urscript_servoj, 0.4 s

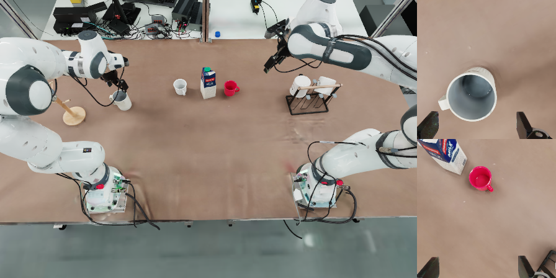R joints 29 -21 -3 -134 8 124 -16, 423 -284 351, 9 19 -98, 65 -75 -8, 85. L joints 3 -6 -10 -146 2 142 20, 448 482 166, 2 3 -100, -45 -89 -3, 85. Camera -280 28 1127, 41 -2 -91, -2 -100 1
servoj([0.5012, -0.3638, -0.0570, -2.3446, 0.1437, 2.1653, -0.2867]) # right
rq_move(0) # right
servoj([0.0496, -0.1107, -0.1815, -2.5483, 0.0311, 2.4827, 0.3418]) # left
rq_move(2) # left

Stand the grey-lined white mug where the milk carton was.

servoj([0.0362, -0.1356, -0.1785, -2.5547, -0.0329, 2.4503, 0.3974]) # left
rq_move(0) # left
